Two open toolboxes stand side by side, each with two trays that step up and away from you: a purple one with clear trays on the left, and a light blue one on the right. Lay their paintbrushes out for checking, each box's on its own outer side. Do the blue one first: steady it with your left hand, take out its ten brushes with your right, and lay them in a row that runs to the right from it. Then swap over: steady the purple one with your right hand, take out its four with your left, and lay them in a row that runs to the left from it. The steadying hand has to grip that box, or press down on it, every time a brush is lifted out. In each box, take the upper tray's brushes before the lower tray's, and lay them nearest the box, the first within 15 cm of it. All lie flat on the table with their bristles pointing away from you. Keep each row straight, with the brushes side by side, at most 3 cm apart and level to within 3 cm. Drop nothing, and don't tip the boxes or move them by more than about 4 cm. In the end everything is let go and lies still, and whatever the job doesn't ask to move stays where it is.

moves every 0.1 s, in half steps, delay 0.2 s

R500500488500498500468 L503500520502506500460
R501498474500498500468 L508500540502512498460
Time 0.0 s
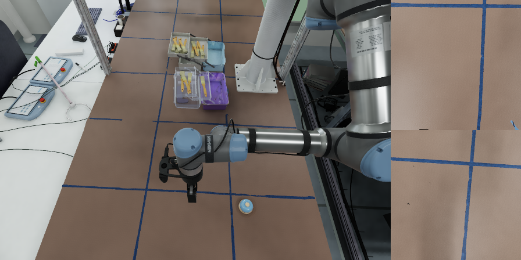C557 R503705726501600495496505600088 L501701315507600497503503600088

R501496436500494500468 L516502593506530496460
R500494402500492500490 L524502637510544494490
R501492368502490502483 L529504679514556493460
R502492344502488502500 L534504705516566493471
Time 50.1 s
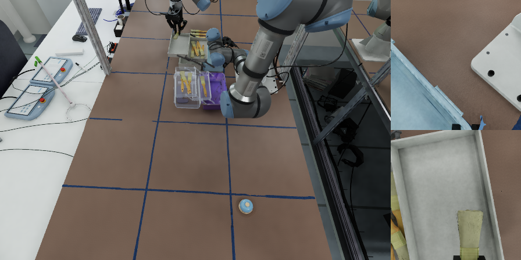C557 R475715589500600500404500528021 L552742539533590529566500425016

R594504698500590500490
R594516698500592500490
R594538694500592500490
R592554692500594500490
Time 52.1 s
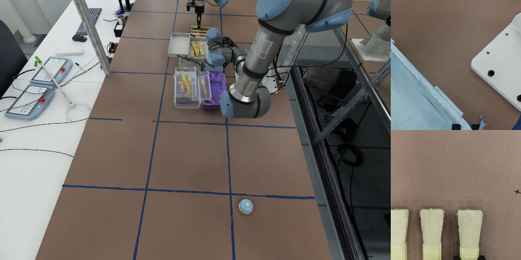C557 R512751669500600500505500600021 L552742539533590529566500425016

R500504498500500500506
hold
hold
hold
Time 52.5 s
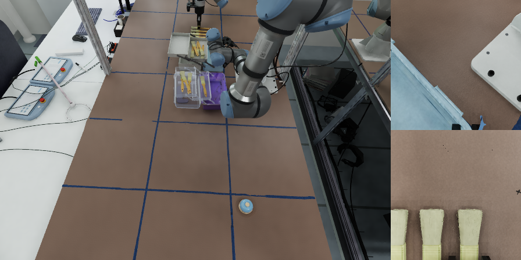C557 R512752668500600500505500600032 L552742539533590529566500425016

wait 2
R500478500
R500458500
R501420476500486500500
R502388454500472500500
R502370408500446500500
R505362372500426500500
R506362342500410500500
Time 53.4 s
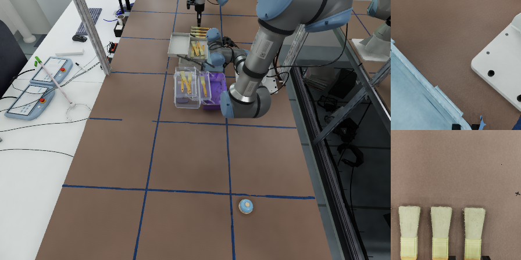C557 R511744666500600500500500600032 L552742539533590529566500425016

R505364322500400500500
R506376308500392500500
R508386300500388500500
R507408290500386500500
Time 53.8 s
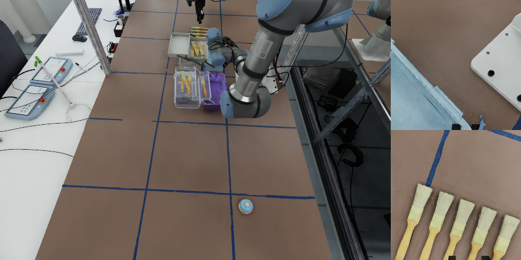C557 R512726645500600500461500592032 L552742539533590529566500425016

R509428281500386500500
R509456275500386500500
R509478271500386500500
R509498269500388500500
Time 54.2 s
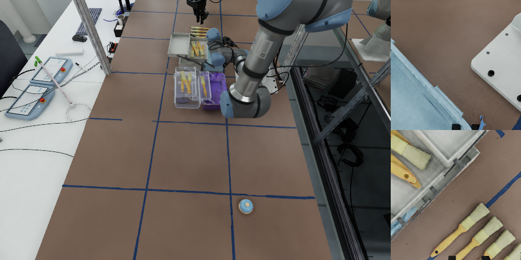C557 R512716620500600500423500564032 L552742539533590529566500425016

R509510267500388500500
R509518271500392500500
R507522274500394500500
R506518310500410500500
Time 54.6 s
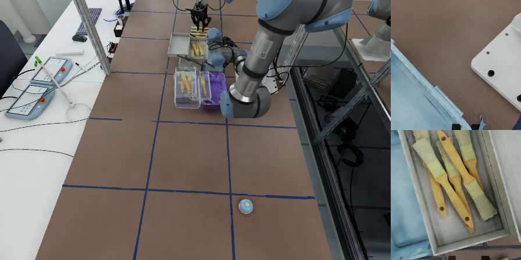C557 R513716592500600500402500521032 L552742539533590529566500425016

R506516344500426500500
R506510396500450500500
R503506438500470500500
R503504468502484500500
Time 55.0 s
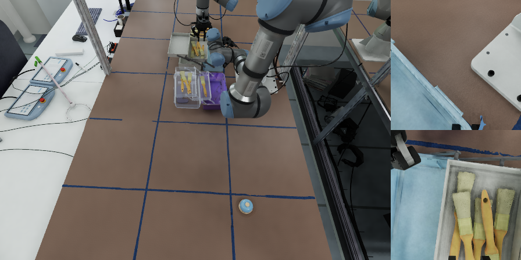C557 R513718571500600500401500488032 L552742539533590529566500425016

R501502486502492500500
R502502494
hold
hold
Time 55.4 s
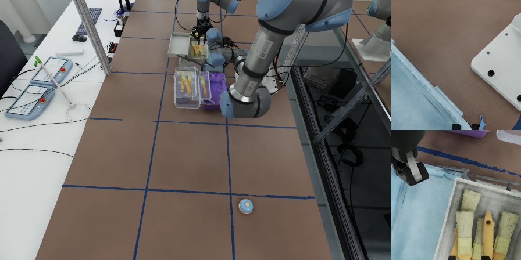C557 R514719565500600500402500479032 L552742539533590529566500425016

hold
hold
hold
R500510500
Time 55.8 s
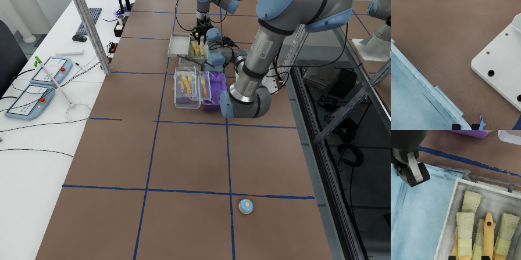C557 R514719565500600501402500478032 L552742539533590529566500425016

R500520500
R500540500
R500558500498498500500
R500564500
R502566500
R502556500
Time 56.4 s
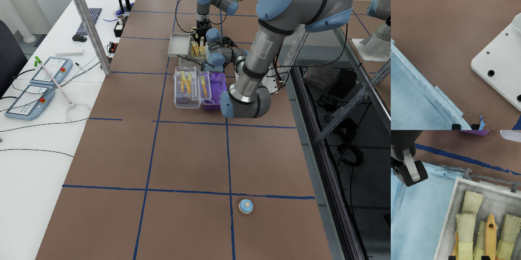C557 R514724565500600500403500478032 L552742539533590529566500425016

R500546500
R500532500
R500522500
R500514500
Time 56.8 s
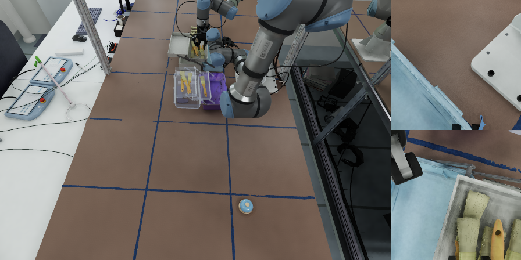C557 R514730565500600500403500477032 L552742539533590529566500425016

R500508502
R500506502500500500468
R500504502500500500468
R500502500500500500468
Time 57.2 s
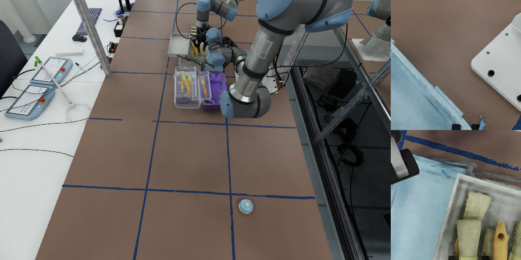C557 R514732565500600500403500477032 L552742539533590529566500425016

hold
R500484500500500500480
R500468500500500500480
R500436506500500500480
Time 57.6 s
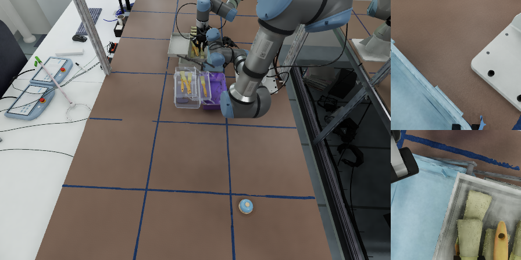C557 R514732565500600500403500477021 L552742539533590529566500425016

R500408512
R499402520
R499406526
R499430522
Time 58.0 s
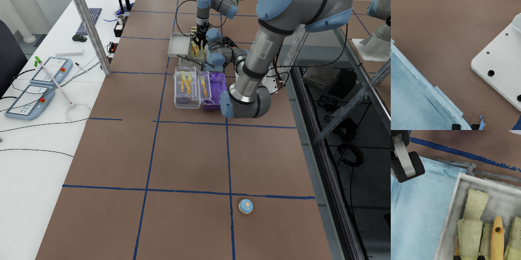C557 R514725566500600500403500477021 L552742539533590529566500425016

R501454516
R500474510
R500484504
R500490502
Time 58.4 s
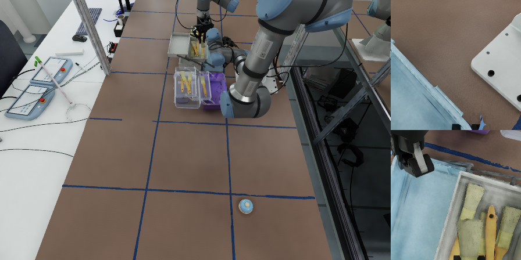C557 R514718568500600500403500477021 L552742539533590529566500425016

R500494500
R500496500
R498496500
hold
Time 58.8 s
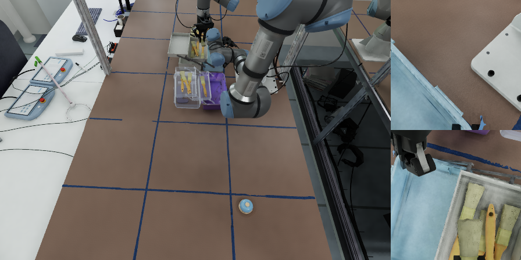C557 R514717569500600500403500477021 L552742539533590529566500425016

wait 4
R501500516500508500490
R499500534500516500490
R497496582500538500490
R495492624500556500490
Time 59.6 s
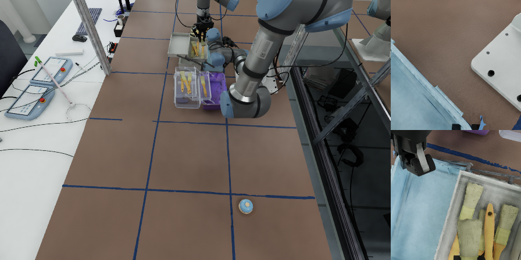C557 R514716569500600500403500478021 L552742539533590529566500425016

R495488662500574500490
R494484686500584500490
R494484702500592500490
R492484708500594500490
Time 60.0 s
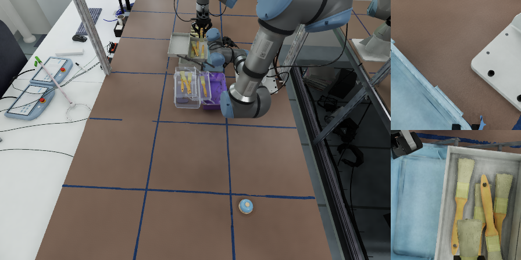C557 R513716582500600500400500498021 L552742539533590529566500425016

R493494712500598500490
R493504714500598500490
R495520714500600500490
R495534712500600500490
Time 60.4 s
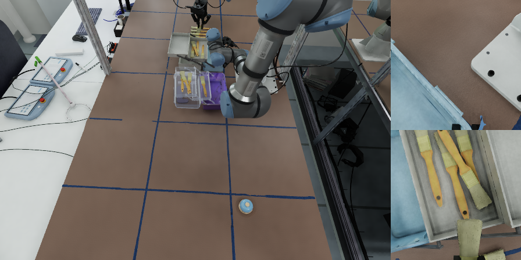C557 R512714610500600500409500541021 L552742539533590529566500425016

R494554708500600500490
R494570706500600498490
R496584702500600500490
R496592700500600500490
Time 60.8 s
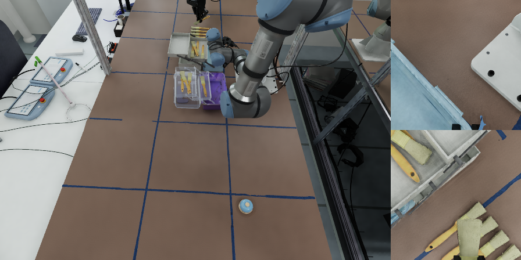C557 R511718632500600500429500571021 L552742539533590529566500425016

R496596698500598500490
R496600698500598500490
R497606680500588498490
R499610662500580498490
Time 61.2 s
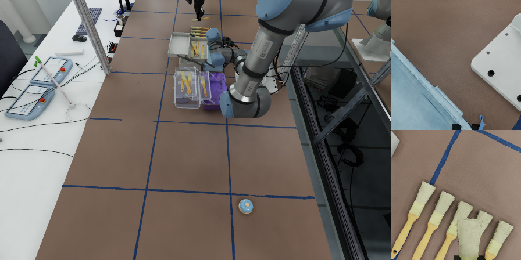C557 R510728656500600500464500593020 L552742539533590529566500425016

R501610618500558498490
R501608582500540500490
R502588550500524500490
R503568526500512500490
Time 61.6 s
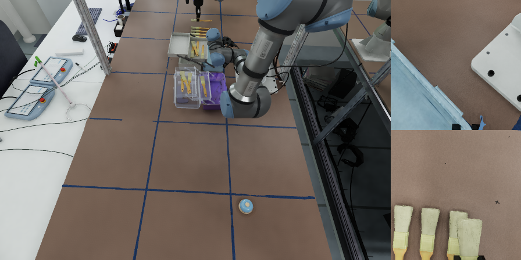C557 R509741675500600500496500600020 L552742539533590529566500425016

R503546514500506500490
R502530506
R502518504502502500514
R502512502502502500512
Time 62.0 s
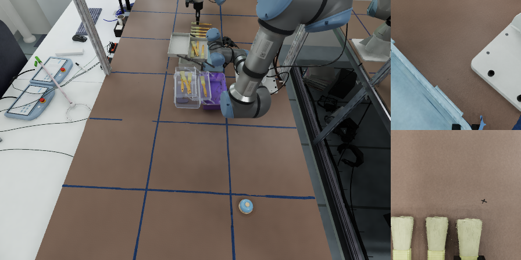C557 R509750679500600500504500600020 L552742539533590529566500425016

R502508502502500500512
R502506502500500500512
R502504502500500500506
hold
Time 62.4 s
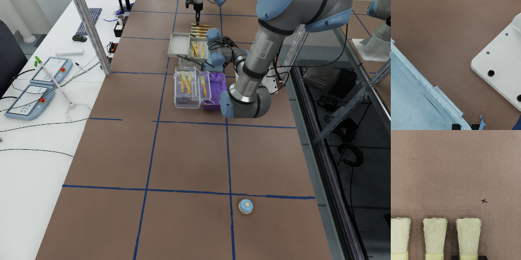C557 R509751679500600500504500600033 L552742539533590529566500425016

hold
hold
hold
hold
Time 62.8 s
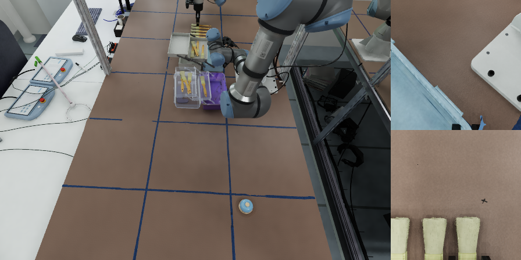C557 R509752679500600500504500600032 L552742539533590529566500425016

R500480500
R500458500
R499424474500510500500
R498396446500518500500
R496384400500534500500
R494380360500546500500
R493380330500556500500
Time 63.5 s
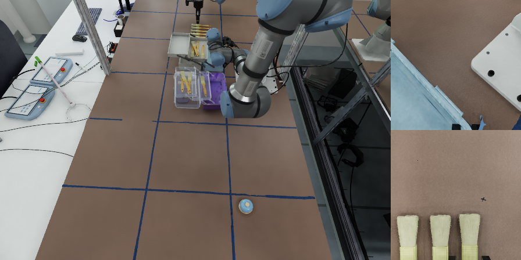C557 R509744677500600500508500600032 L552742539533590529566500425016

R494382310500562500500
R494386298500566500500
R494388294500568500500
R495402286500570500500
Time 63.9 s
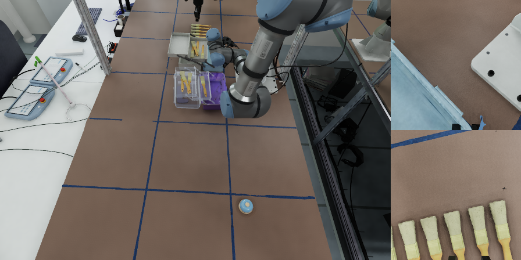C557 R508729655500600500532500595032 L552742539533590529566500425016

R495414282500570500500
R495436276500570500500
R495454272500570500500
R495476268498570500500
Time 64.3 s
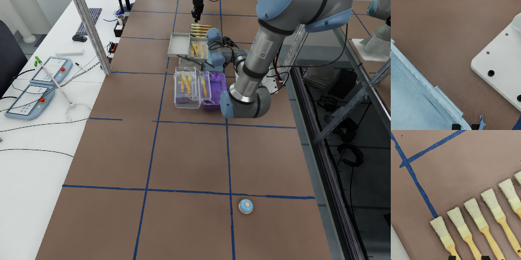C557 R507718630501600500558499581032 L552742539533590529566500425016

R494492266498570500500
R494506266500570500500
R494516266500570500500
R495518270500568500500
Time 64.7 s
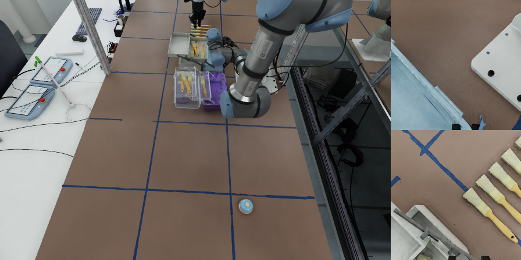C557 R506715605500600500577500564032 L552742539533590529566500425016

R495520272500566500500
R496516308500556500500
R498514342500546500500
R500508394500532500500
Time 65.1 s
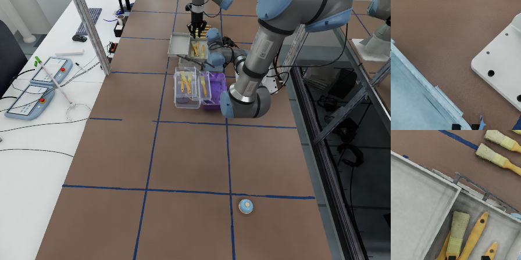C557 R505718575500600500593500536032 L552742539533590529566500425016

R499504434500520500500
R501502464500510500500
R499500482
R500500492
